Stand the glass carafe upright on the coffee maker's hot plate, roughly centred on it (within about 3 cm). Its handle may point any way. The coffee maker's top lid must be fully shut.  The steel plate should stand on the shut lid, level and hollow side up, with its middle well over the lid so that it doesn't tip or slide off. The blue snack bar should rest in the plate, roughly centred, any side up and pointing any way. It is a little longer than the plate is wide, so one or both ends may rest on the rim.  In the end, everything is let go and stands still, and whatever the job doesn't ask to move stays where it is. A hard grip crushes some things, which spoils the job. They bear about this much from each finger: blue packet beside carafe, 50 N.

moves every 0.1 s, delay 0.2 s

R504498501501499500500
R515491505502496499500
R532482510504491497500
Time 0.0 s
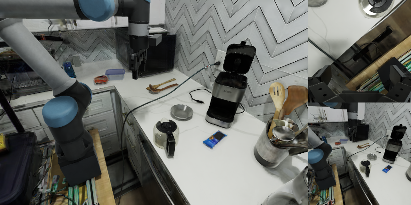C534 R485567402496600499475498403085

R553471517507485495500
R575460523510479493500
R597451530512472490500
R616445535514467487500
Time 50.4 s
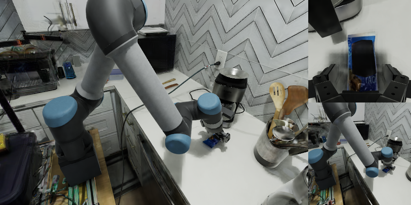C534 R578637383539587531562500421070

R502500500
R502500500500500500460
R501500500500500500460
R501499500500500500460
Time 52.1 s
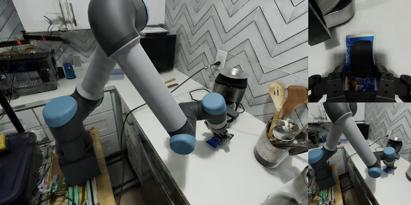C534 R582636382539587531561500421041

R504485497
R503489497
R502492498
R502494498
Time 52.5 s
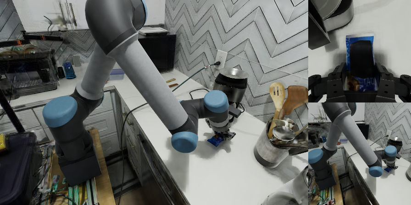C534 R582633381539587531561501421041

R502494498
R502495498
R502496499
R501498499
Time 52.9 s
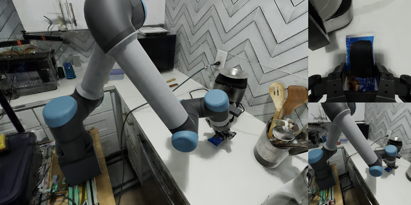C534 R582632381539587531561500421041

hold
hold
hold
hold
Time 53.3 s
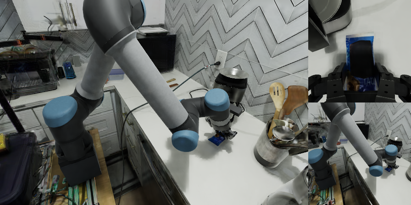C534 R583631381540587531561500421041

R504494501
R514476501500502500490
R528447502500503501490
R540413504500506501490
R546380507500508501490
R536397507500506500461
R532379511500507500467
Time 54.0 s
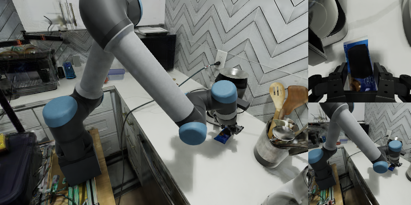C534 R587624381540587530560500420039

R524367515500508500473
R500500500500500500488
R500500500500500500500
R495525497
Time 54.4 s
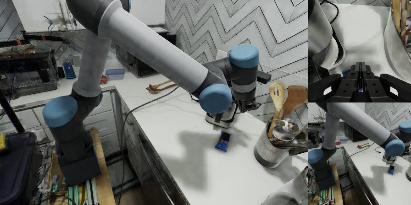C534 R597593383542587527554500416001

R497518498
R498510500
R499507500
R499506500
